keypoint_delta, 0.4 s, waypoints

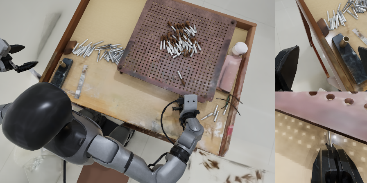R 197 738 138, -5 62 78, 100 1 5, 4. L -396 610 278, 60 57 56, 69 -1 -72, 80. Camera 749, 1 97 22, 100 -1 0

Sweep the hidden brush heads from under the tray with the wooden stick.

R500499504458504484447504493 L500500500
